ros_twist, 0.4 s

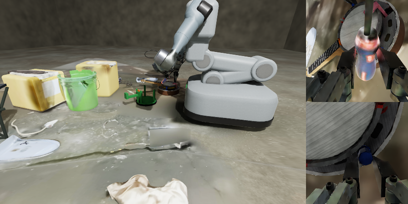R 171 -468 97, 9 3 -100, 32 -95 0, 19. L 229 -200 218, -10 -81 -57, -59 52 -62, 26. Camera 43 1275 603, 20 -89 -40, -98 -22 0

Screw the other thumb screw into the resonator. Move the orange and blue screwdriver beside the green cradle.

right_twist: {linear: {x: 0.002, y: 0.002, z: 0.000}, angular: {x: 0.00, y: 0.00, z: -0.02}}
right_gripper: {position: 0.031}
left_twist: {linear: {x: 0.000, y: 0.000, z: 0.000}, angular: {x: 0.00, y: 0.00, z: 0.00}}
left_gripper: {position: 0.000}
